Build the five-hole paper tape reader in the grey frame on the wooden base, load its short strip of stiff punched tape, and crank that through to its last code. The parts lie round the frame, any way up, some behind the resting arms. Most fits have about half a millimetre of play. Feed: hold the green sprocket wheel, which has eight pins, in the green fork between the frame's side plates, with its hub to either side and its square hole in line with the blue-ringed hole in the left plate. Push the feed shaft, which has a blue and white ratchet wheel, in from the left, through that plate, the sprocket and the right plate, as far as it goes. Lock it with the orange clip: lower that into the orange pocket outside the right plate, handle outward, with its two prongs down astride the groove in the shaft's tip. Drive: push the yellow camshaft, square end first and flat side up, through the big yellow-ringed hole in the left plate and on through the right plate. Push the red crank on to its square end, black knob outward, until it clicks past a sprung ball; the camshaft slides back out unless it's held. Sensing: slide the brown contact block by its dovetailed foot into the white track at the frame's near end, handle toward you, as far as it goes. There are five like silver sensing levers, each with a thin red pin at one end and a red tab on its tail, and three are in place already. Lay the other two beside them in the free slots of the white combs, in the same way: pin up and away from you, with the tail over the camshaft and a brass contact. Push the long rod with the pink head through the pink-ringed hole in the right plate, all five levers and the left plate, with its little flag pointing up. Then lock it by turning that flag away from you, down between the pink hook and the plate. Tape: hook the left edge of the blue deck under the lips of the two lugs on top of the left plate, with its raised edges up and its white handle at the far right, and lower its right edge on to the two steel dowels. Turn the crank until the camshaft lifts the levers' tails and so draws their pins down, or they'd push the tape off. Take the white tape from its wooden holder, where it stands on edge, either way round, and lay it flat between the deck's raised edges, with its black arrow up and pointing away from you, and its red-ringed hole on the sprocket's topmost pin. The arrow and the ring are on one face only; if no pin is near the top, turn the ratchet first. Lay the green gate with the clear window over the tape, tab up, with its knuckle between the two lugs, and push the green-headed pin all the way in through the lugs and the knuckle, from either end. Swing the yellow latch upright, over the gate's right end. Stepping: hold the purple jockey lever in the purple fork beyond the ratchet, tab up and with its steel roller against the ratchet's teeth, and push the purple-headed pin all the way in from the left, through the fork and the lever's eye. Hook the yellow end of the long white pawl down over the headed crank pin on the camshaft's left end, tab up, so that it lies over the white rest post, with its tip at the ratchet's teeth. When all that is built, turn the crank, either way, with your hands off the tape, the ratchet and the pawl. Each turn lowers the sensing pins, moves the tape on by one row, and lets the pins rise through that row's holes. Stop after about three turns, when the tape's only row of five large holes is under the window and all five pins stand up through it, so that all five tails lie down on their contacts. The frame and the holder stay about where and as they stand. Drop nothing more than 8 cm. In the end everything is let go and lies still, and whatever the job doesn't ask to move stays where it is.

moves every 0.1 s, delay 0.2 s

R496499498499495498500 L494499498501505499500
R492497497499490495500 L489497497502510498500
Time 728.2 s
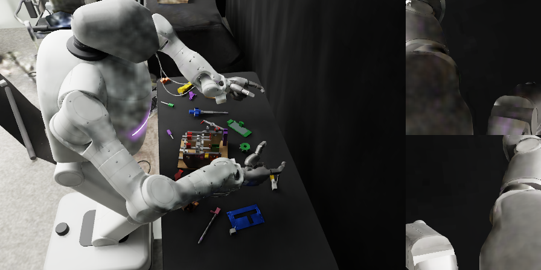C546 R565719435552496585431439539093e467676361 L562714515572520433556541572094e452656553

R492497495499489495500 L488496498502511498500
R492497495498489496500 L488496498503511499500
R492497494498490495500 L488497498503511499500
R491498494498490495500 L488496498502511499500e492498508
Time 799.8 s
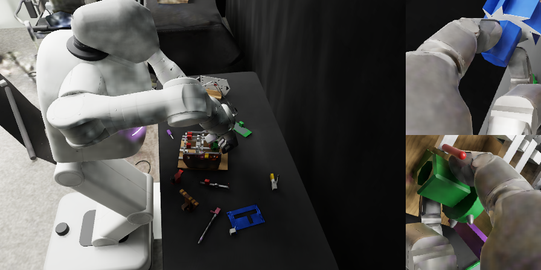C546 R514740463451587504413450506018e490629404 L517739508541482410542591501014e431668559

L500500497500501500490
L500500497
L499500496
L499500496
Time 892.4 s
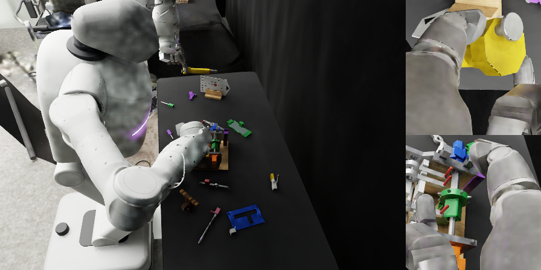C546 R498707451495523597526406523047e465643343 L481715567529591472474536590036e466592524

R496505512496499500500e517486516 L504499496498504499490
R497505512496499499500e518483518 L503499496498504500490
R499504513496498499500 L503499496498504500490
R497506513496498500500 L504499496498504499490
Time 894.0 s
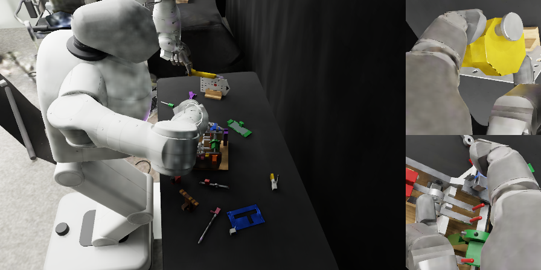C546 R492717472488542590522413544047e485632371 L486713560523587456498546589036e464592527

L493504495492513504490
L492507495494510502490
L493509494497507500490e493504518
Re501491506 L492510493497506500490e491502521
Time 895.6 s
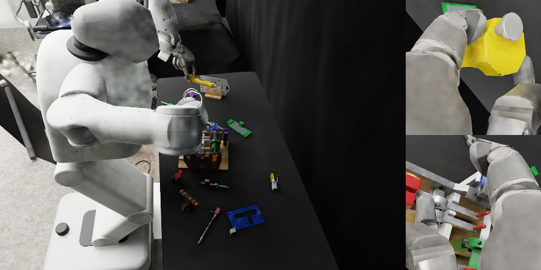C546 R492718473488543589521413545047e487626378 L486715551511578438540554574036e453593546

L496503495497512495490
L490506500498509498490
L487507501498508499490e485509518
L488506501498508499490e480508521
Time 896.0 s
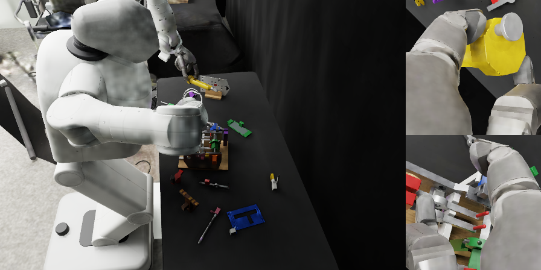C546 R492718473488543589521413545047e487626378 L485716548503575434560551561036e449596553

Re500495504 L500500499498509495490
Re500495504 L510495497499511491490
L508495498500508493490e485504512
L505503496501509494490e484509515
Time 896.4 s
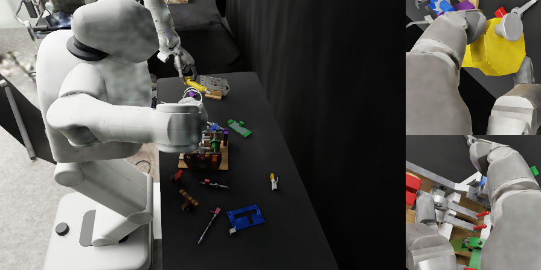C546 R492718473488543589521413545047e487625379 L484716548499574432572547550036e444600559

L507508494502511492490
L503507495502508495490
L501507495502508496490e491510509
L503510493503510494490e489514512
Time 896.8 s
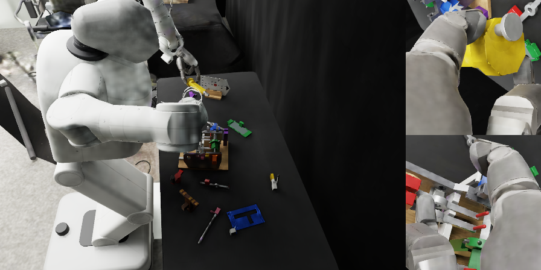C546 R492718473488543589521413545047e487625379 L486718546497575434581540542036e441603562

L503511494503509494490
L502511493503509495490
L502511493504509495490e497513506
L502512493504509496490e494514508
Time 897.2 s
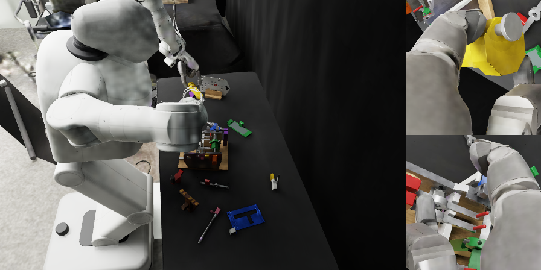C546 R492718473488543589521413545047e487625379 L487722544494579438590531531036e440608565

L501509496502506497490
L501509496503506497490
L502511494504507496490e500510503
L502512493504508496490e498512504
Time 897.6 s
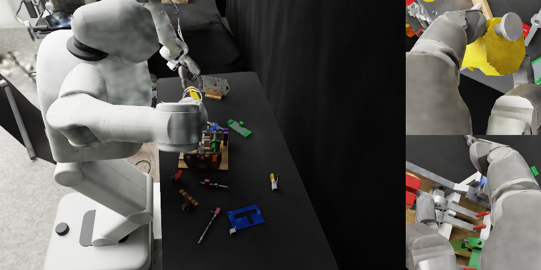C546 R492718473488543589521413545047e487625379 L488727541492583444595523521036e440614566

L501511496504506497490
L501511496504506497490
L502512495504506497490
L501512495504506497490e503510500
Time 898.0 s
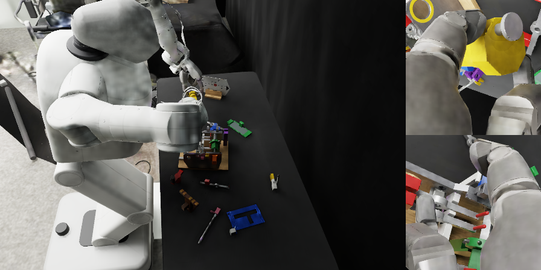C546 R492718473488543589521413545047e487625379 L489732538491586450598517512036e442618566

L501511495504506497490e500510501
L501510497503504498490
L501506498502502499490
L500504496501502499490
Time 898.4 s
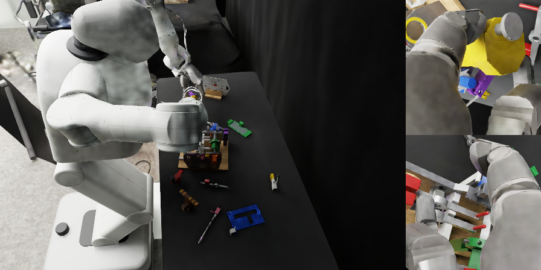C546 R492718473488543589521413545047e487625379 L490736537491589456599513505036e444621566

L500505494501502499490
L500506494502502500490
L500505495e498505502
L500504495501502499490e496505503
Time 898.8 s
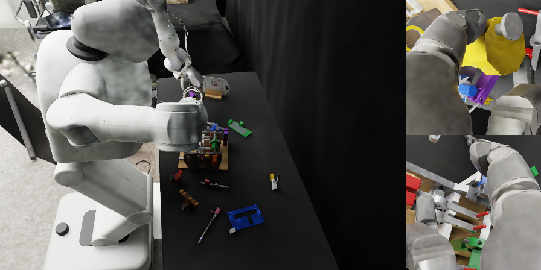C546 R492718473488543589521413545047e487625379 L490739535490591459599512502036e446622565

L499504497
L500503496501501499490
L500503497
L500503497501501500490
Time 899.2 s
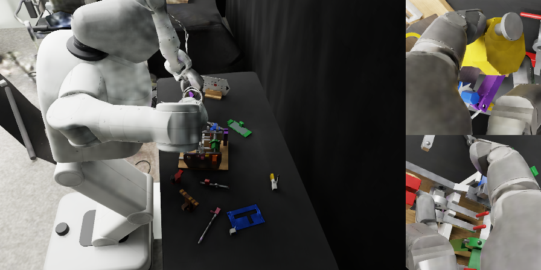C546 R492718473488543589521413545047e487625379 L490741533491591460599510501036e446624565

L500503497
L500503497500501499490
L500503497500502499490
L500502497
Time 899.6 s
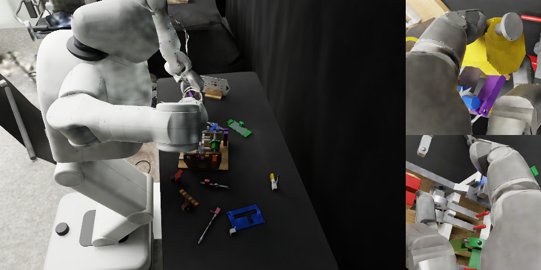C546 R492718473488543589521413545047e487625379 L490742532491592461600510500036e448624564

L501502497501501500490
L501502497
L500502497501501499490e497503502
L500503497e497503502
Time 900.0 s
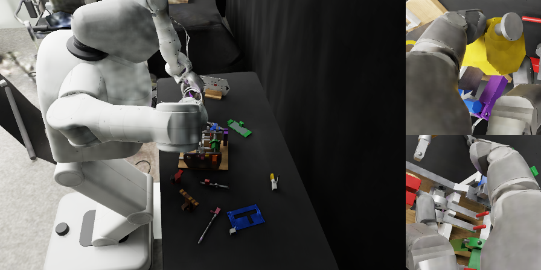C546 R492718473488543589521413545047e487625379 L490743531490592462600510498036e448625563

L499503498
L500502498501501500490
hold
hold
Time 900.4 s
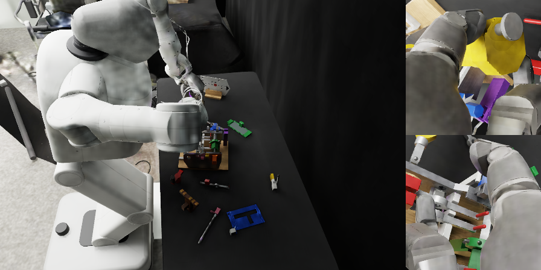C546 R492718473488543589521413545047e487625379 L490744529491593463600509497036e448626563

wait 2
L501500498
L501500497499500499490
L501500497
L501500497
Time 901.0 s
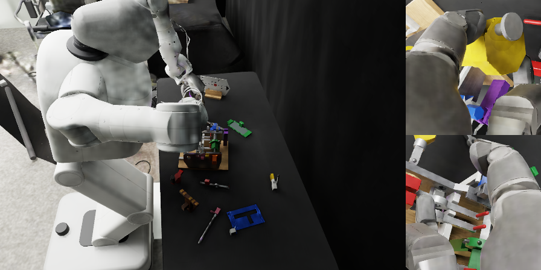C546 R492718473488543589521413545047e487625379 L491744529491592463600508497036e449626563

L501500498
hold
hold
hold
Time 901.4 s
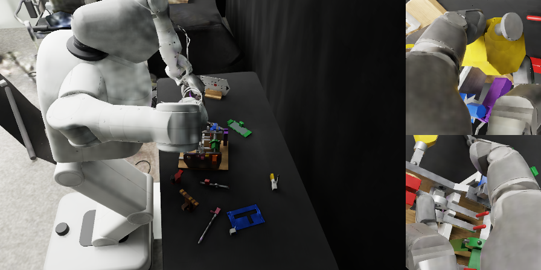C546 R492718473488543589521413545047e487625379 L491744528491592463600508496036e449627563

hold
L500500498
L500500497
L500500497
L500500497
L500500496
L500499496
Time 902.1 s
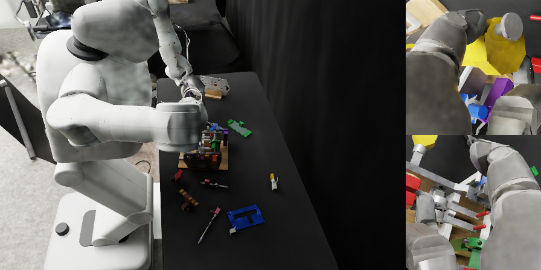C546 R492718473488543589521413545047e487625379 L491744527491592463600508497036e449627562

L500499497
L500500497
L500500497
L499500496
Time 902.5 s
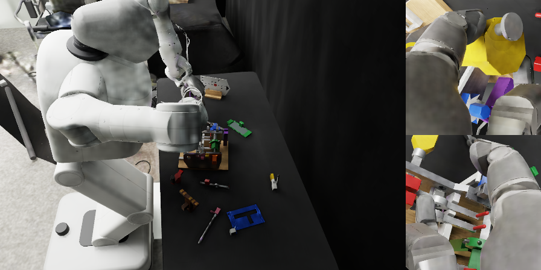C546 R492718473488543589521413545047e487625379 L491744525491592463600508497036e450626562

L499500496
L500500497
L500500497
L500500496
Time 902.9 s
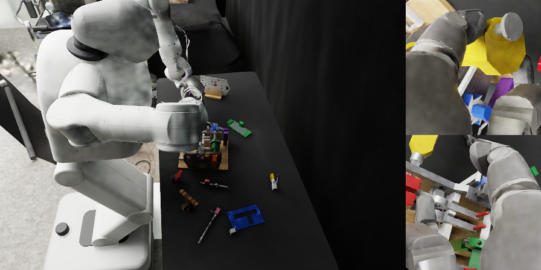C546 R492718473488543589521413545047e487625379 L490744524491592463600508497036e450626562

L500500496
L500500497
L500500497
L499500498e496502503
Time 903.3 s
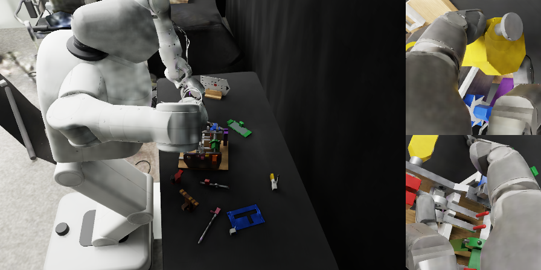C546 R492718473488543589521413545047e487625379 L490744522491592463600508497036e451627562

L499500497e496502503
L499500497
L500500497
L499500497
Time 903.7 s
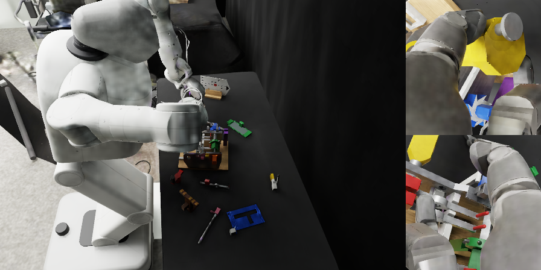C546 R492718473488543589521413545047e487625379 L490744521492592463600508497036e450627562

L499500496
L500500496
L500500497
L500500497
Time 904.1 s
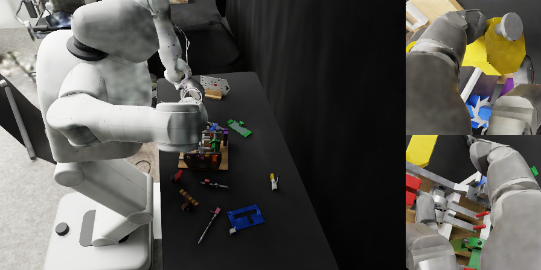C546 R492718473488543589521413545048e487625379 L490744520491592463600508497036e451627562

L500500498
L499500498
L499500497
L500500496
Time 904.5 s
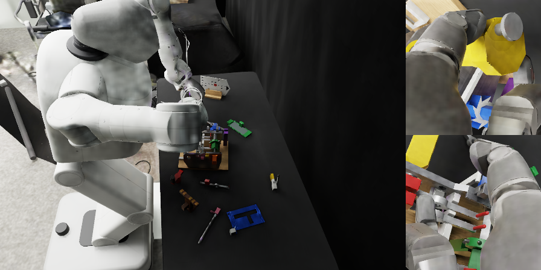C546 R492718473488543589521413545048e487625379 L490744519491592463600508497036e451627561

L500500496
L499500497
L499500497
L500500496
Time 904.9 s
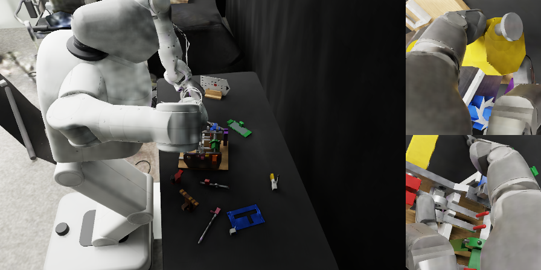C546 R492718473488543589521413545048e487625379 L490744517491592463600508497036e452627561

L500500496e497502502
L500500497e496502503
L498500498
L499500497499501500490
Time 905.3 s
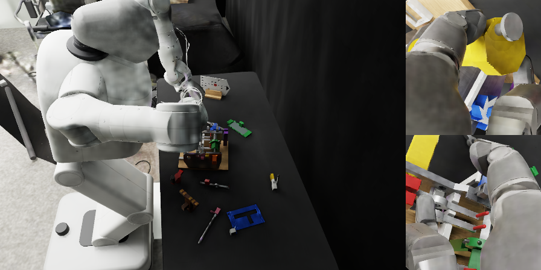C546 R492718473488543589521413545048e487625379 L490744516492592463600508497036e451627561

L500500497
L499500497
L500500496499501500490
L500500500500500500490
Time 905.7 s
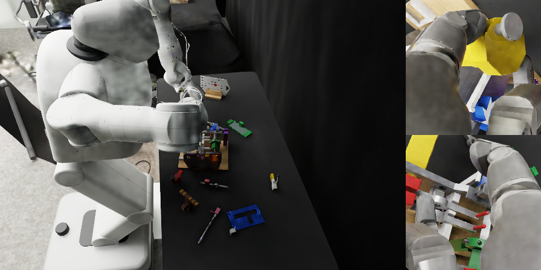C546 R492718473488543589521413545048e487625379 L490744515491592462600508496036e451628561

L500500500500500500490
hold
hold
hold
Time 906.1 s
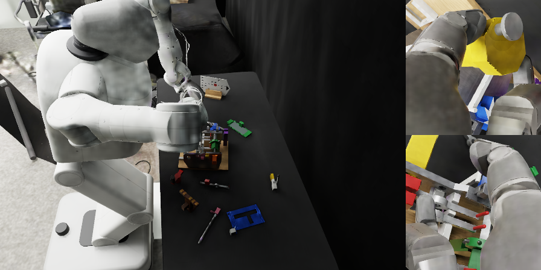C546 R492718473488543589521413545048e487625379 L490744514491592461600508495036e451628561

hold
L500500499
L500500497
L500500496
L500500496
L500500497
L500500497
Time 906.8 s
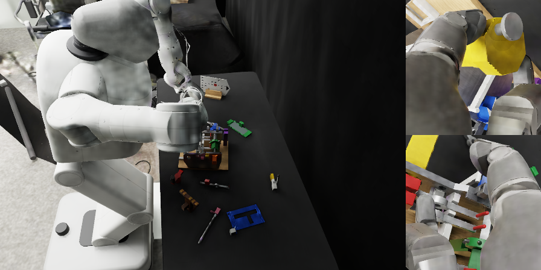C546 R492718473488543589521413545048e487625379 L490744513491592461600508495036e452628561

L500500496
L499500496
L499500496
L500500497
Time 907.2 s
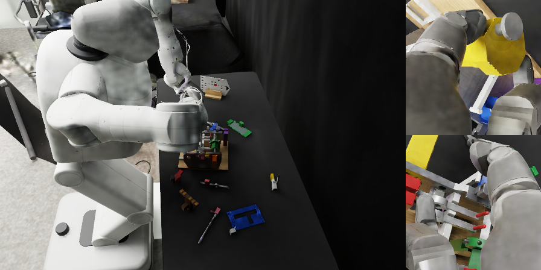C546 R492718473488543589521413545048e487625379 L490744511491592461600508496036e453628560

L500500497
L500500496
L500500496
L500500496
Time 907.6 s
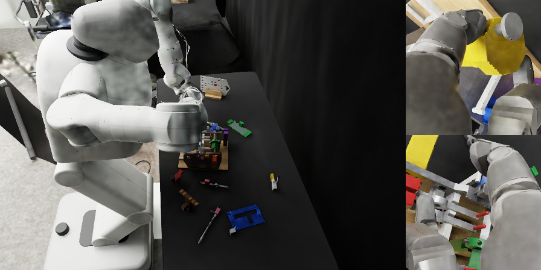C546 R492718473488543589521413545048e487625379 L490744510491592461600508496036e453628560

L500500496
L500499497e497502502
L500499497500502500490e497502503
L499500497
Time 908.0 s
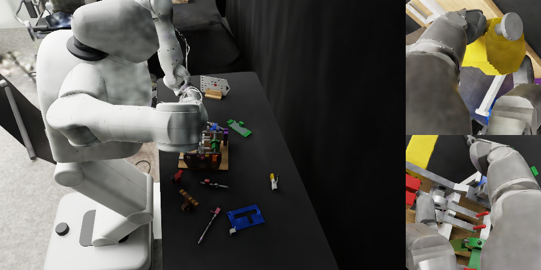C546 R492718473488543589521413545048e487625379 L490744508491592461600508495036e454628559

L499500496
L499500496
L499500496
L499500496
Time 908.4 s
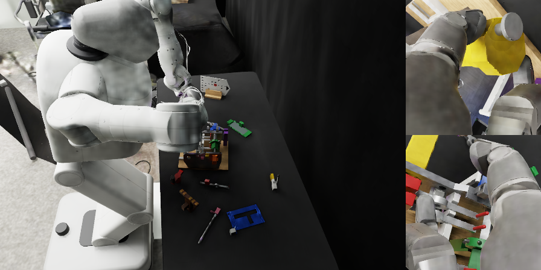C546 R492718473488543589521413545048e487625379 L490744507490592461600508494036e453629559

L499500496500500500490
L499500496
L500500496501499500490
L500500496
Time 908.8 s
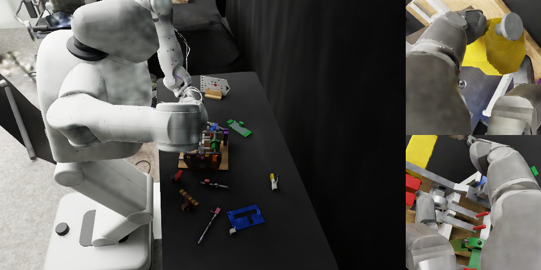C546 R492718473488543589521413545048e487625379 L489744505490592461600508495036e454629559

L499500496
L499500497499501499490
L500500497498501499490
L500500497
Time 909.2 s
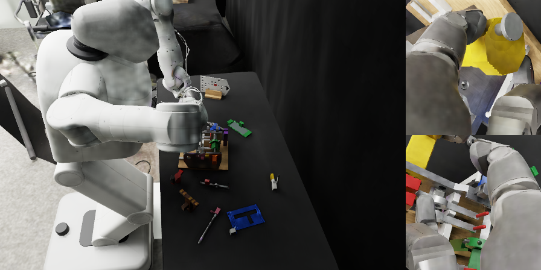C546 R492718473488543589521413545048e487625379 L489744503491592461600508495036e454629558

L499499496
L499499496
L500500496501500500490
L500501495502498500490
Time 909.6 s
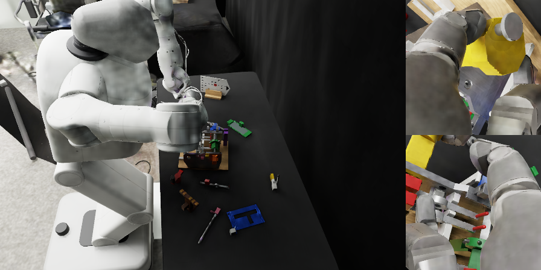C546 R492718473488543589521413545048e487625379 L489744502491592461600507495036e455630558

L500500496e498502502
L500499497499501500490e495503504
L500499498
L500500497
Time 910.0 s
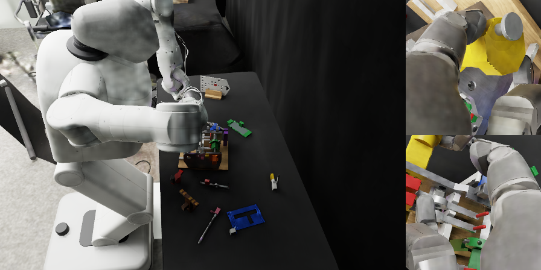C546 R492718473488543589521413545048e487625379 L489744500491592461600508496036e455630558

L500500496
L500500496501501500490
L500500498
hold
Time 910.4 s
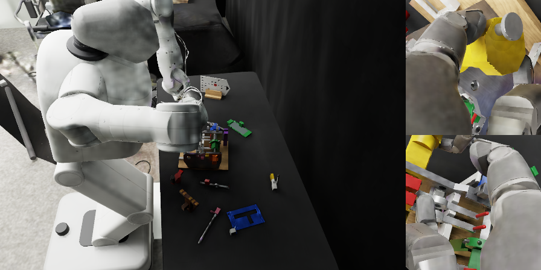C546 R492718473488543589521413545048e487625379 L489744499491592461600508496036e455630558

hold
hold
L499499500500499500490
L498499500501498501490
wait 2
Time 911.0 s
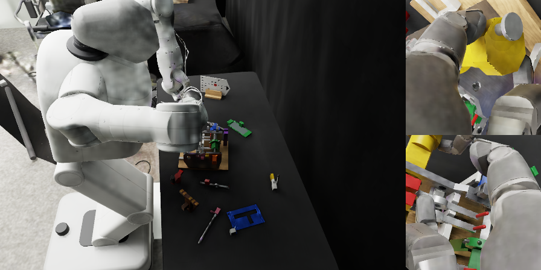C546 R492718473488543589521413545048e487625379 L489744499491592462600508497036e455630558

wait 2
L500500498
L499500497
L499500497
L500500497
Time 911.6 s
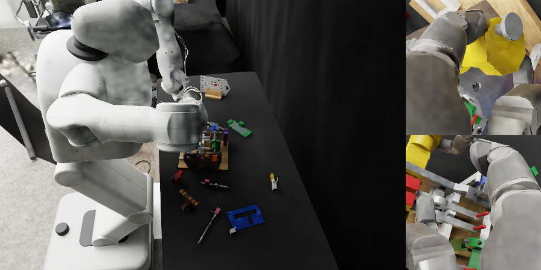C546 R492718473488543589521413545048e487625379 L488744499491592463600509497036e455630558

L500500496
L500500497
L500500498
L500500497
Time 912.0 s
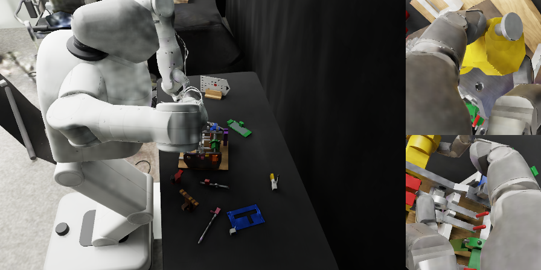C546 R492718473488543589521413545048e487625379 L488744497491592463600509497036e456630557

L500500497
L500500497
L500500497
L500500497e497503502
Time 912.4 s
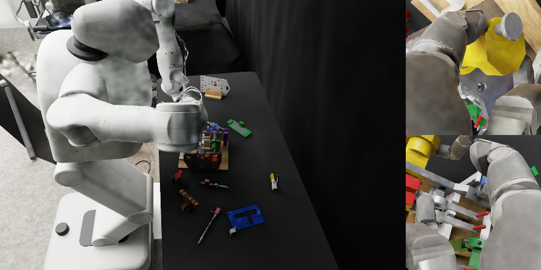C546 R492718473488543589521413545048e487625379 L488744496491592463600509497036e456630557

L500500497e497503503
L499500498
L499500497
L500500497499501500490
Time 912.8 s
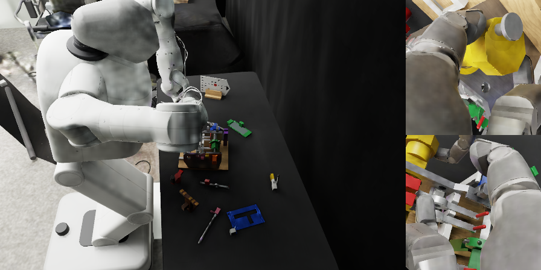C546 R492718473488543589521413545048e487625379 L488744495491592463600509497036e456631557

L500500496
L499500496
L500500496
L500500496
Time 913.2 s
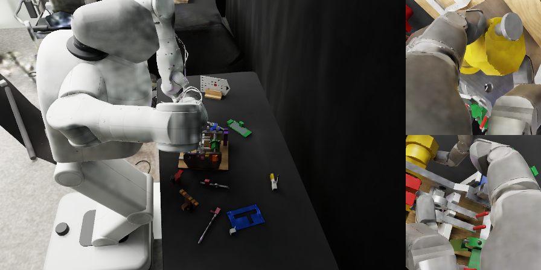C546 R492718473488543589521413545048e487625379 L488744494491592462600509496036e456631557

L500500496
L500500496
L499500497
L499500497
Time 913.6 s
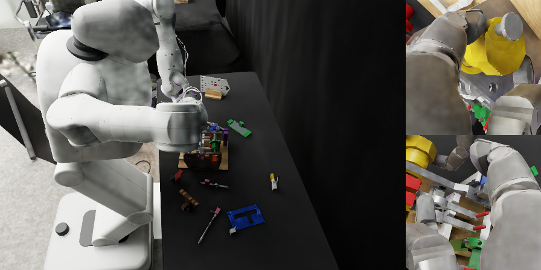C546 R492718473488543589521413545048e487625379 L488744492490592462600509496036e457632556

L500500496
L500500496
L500500497
L500500497499500500490
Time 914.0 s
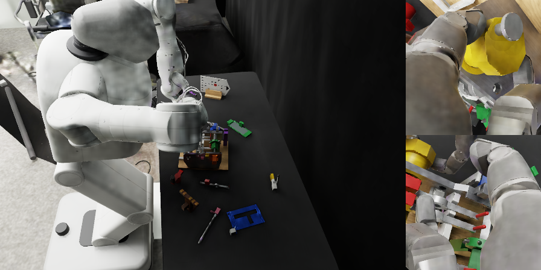C546 R492718473488543589521413545048e487625379 L488744491490592462600509496036e458632555

L500500497498499500490
L500500496
L500500496
L500500497e498503502
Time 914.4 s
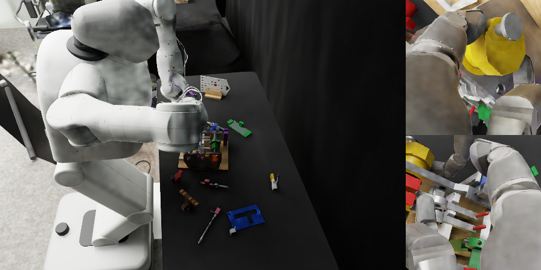C546 R492718473488543589521413545048e487625379 L488744490491591461600509497036e458633555

L500500497
L500500497
L500500497
L500500497499501499490
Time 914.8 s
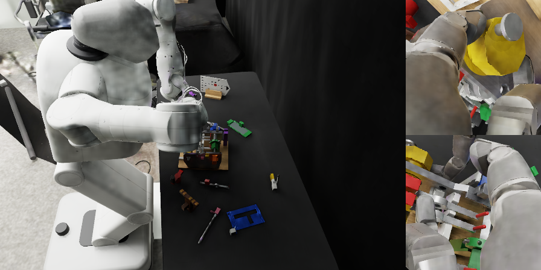C546 R492718473488543589521413545048e487625379 L488744488491591460600509497036e457634555

L500499497
L500499497500501500490
L500500496
L500500496501500500490
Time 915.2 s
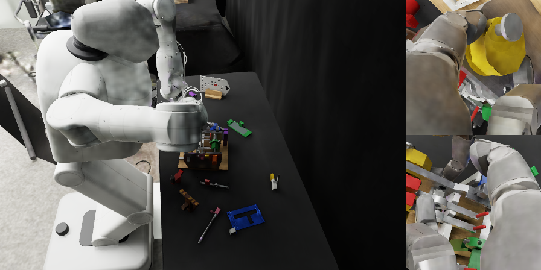C546 R492718473488543589521413545048e487625379 L488744488491591460600509496036e458634555

L500500496500497500490
L500500500500500500490
L500500500500500500490
hold
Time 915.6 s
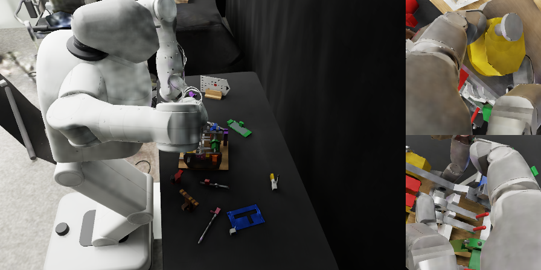C546 R492718473488543589521413545048e487625379 L488744487491591461600509497036e458634554

hold
hold
hold
L500500500500500500517
